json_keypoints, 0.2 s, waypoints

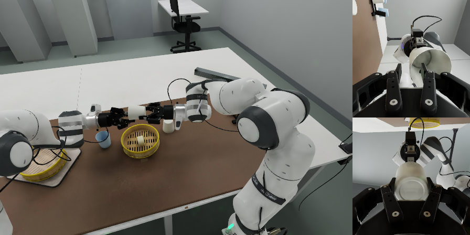R 525 -44 267, 23 97 0, -97 23 0, 63. L 536 3 239, -26 -96 11, 2 11 99, 39. Camera -213 -11 897, 71 -21 -68, -28 -96 0
{"right": {"points": [497.1, -160.9, 266.9, 565.2, -53.7, 267.3, 484.3, -34.5, 267.0]}, "left": {"points": [567.4, 118.4, 226.3, 536.3, 6.6, 268.7, 535.2, 0.3, 209.7]}}

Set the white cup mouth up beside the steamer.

{"right": {"points": [496.2, -161.7, 265.2, 545.0, -50.0, 265.4, 502.9, -40.0, 265.3]}, "left": {"points": [567.6, 115.8, 224.5, 537.3, 1.2, 245.4, 536.8, -0.6, 225.5]}}
